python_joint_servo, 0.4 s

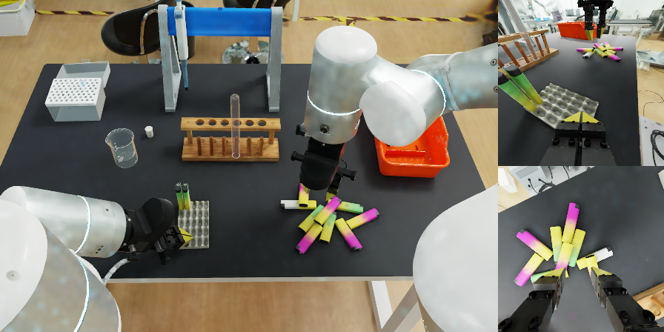R joints -113 54 -25 108 -80 39 -18, 642 -151 61, -4 -2 -100, 44 90 -3, 42. L joints 80 76 68 117 61 96 -11, 550 138 20, 31 -64 -71, -90 -43 -1, 0. Camera 66 24 859, 63 -2 -78, -2 -100 1
right.servo_j([-1.971, 0.938, -0.435, 1.883, -1.398, 0.689, -0.313])
right.gripper.move(0.042)
left.servo_j([1.393, 1.326, 1.189, 2.038, 1.059, 1.674, -0.195])
left.gripper.move(0.000)

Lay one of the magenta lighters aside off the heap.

right.servo_j([-2.067, 0.931, -0.406, 1.894, -1.404, 0.667, -0.075])
